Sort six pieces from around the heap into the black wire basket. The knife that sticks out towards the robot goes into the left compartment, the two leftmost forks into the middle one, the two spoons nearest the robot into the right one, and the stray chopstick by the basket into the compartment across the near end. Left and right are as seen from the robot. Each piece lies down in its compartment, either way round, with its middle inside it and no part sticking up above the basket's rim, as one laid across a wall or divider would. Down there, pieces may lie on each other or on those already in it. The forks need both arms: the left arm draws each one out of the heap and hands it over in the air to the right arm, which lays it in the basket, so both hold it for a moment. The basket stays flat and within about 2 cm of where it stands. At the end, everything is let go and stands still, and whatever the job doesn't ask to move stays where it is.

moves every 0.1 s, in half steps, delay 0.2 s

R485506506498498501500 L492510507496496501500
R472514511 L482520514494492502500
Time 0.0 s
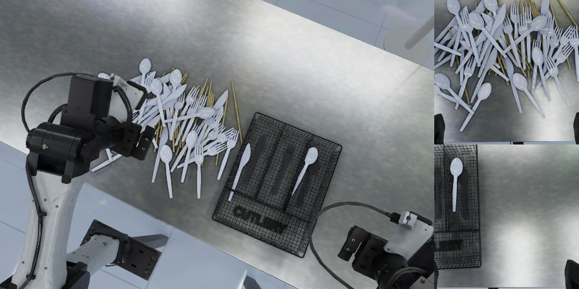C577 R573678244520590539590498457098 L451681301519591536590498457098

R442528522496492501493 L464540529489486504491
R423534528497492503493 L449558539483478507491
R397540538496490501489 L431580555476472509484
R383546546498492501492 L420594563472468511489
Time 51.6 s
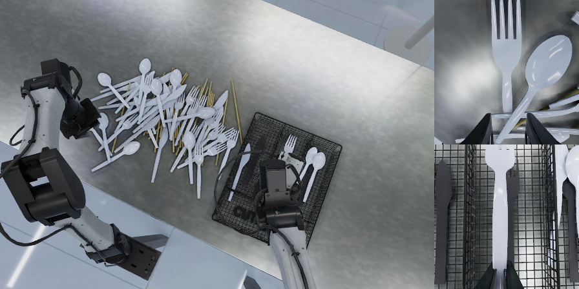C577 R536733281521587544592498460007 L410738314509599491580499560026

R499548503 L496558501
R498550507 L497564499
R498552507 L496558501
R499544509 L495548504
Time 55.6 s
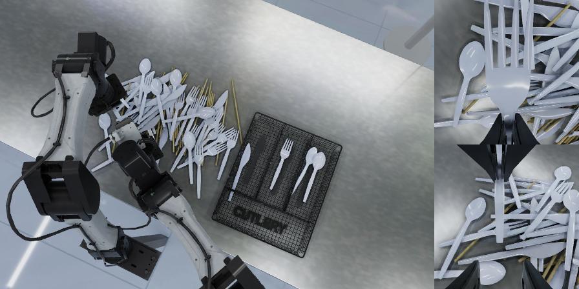C577 R439720306459560569586501551034 L427724327499600504584499554008

R486498514506496500500 L500476500510500503493
R488498513504496500500 L499476503510500503493
R488498513504496500500 L499476503510500503493
R488500513504496500500 L499476503510500503493
R487500511504496500500 L499476503510500503493
R487500511 L501476502510500505493
R487500511504496500500 L499480503508500503493
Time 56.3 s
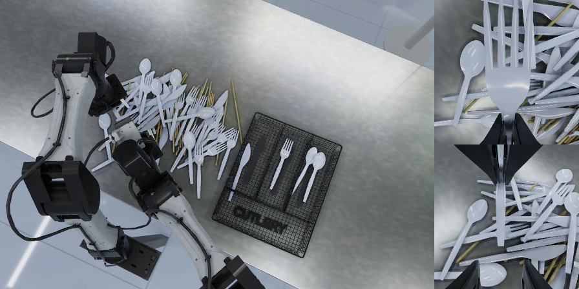C577 R439720306458559569586501552034 L427723327499600504584499554008

R487500511 L499488503506500504493
R487500511
R487500511
R489500511
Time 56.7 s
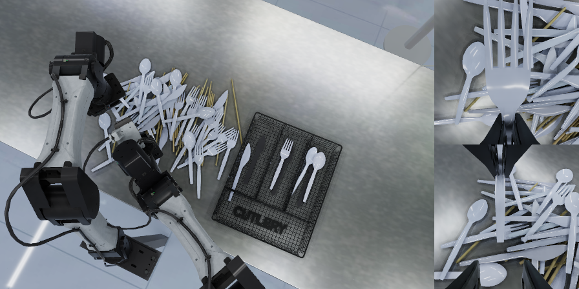C577 R439720306458559569585501552034 L427721327498600507584498554008

R492500507
R497498503
R499496503
R499498503
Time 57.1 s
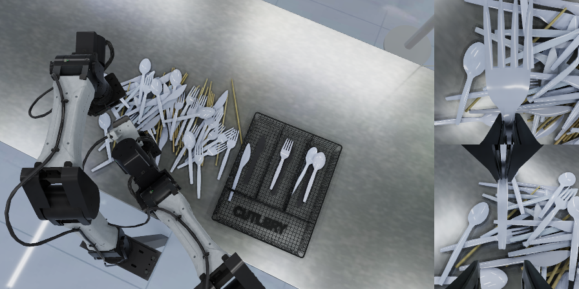C577 R437720307457559569585500553034 L427721327497600507584499554008

hold
hold
hold
hold
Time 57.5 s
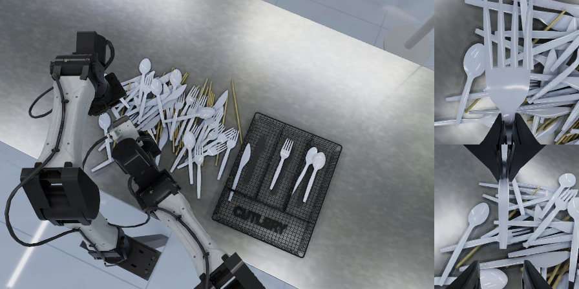C577 R437720307457558569585500553034 L427720327496600508584499554008

hold
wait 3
R493506509
R488512518
R481524529
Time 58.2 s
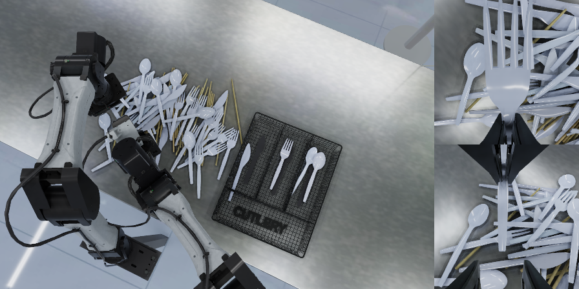C577 R437720308457558569585500553034 L427721327496600507584499554008

R477536535
R481536533499500496496
R483532528
R494520513497500497493
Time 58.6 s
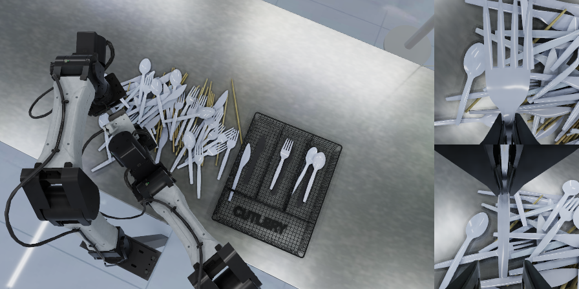C577 R433724314456557570585500553033 L427721327496600507584499554008

R501510502497500497495
R505508496
R504506494
R504506494
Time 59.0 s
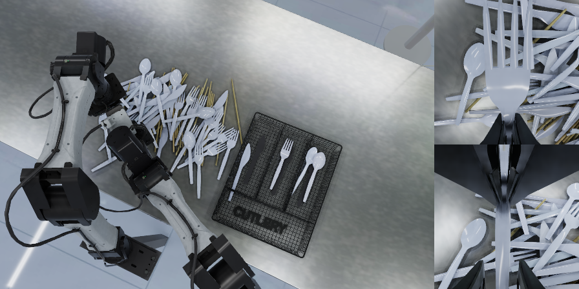C577 R431726316456556570585500553027 L427721327496600507584499554008

R504508494
R504508494497500497485
R504508494497500497485
R504508494497500497492
R504508494
